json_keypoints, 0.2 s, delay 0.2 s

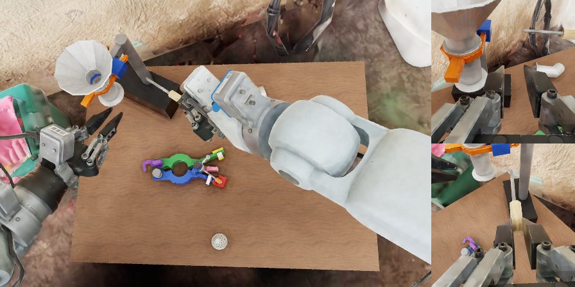R 392 -67 332, 42 64 -65, 82 -57 -1, 12. L 369 52 330, 82 -42 -39, -43 -90 6, 20. Camera 147 -199 967, 26 11 -96, 3 -99 -11
{"right": {"points": [340.8, -143.7, 409.0, 378.7, -58.5, 331.8, 404.6, -76.4, 331.4]}, "left": {"points": [270.2, 102.7, 377.0, 359.9, 34.4, 331.3, 377.2, 70.5, 328.9]}}

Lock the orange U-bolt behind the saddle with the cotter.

{"right": {"points": [377.7, -146.3, 409.4, 413.4, -60.8, 332.5, 430.8, -70.7, 332.2]}, "left": {"points": [280.7, 92.2, 349.2, 378.7, 28.6, 315.4, 394.2, 65.4, 314.6]}}
